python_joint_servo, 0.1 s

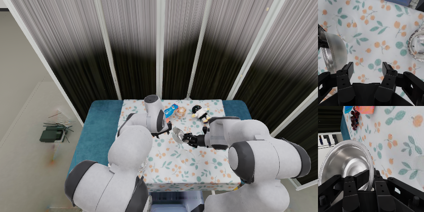R joints -3 4 6 -153 91 124 -99, 410 -69 144, 19 84 -51, -27 -46 -85, 7. L joints 10 -18 -29 -146 -26 129 111, 395 74 238, -4 -19 -98, -40 90 -16, 55. Camera -102 68 1150, 62 4 -78, 7 -100 1
right.servo_j([-0.059, 0.066, 0.106, -2.667, 1.580, 2.170, -1.720])
right.gripper.move(0.007)
left.servo_j([0.180, -0.314, -0.514, -2.553, -0.455, 2.253, 1.930])
left.gripper.move(0.055)

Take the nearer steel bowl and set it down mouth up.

right.servo_j([-0.040, 0.098, 0.121, -2.662, 1.697, 2.207, -2.230])
right.gripper.move(0.000)
left.servo_j([0.138, -0.322, -0.546, -2.512, -0.399, 2.263, 2.002])
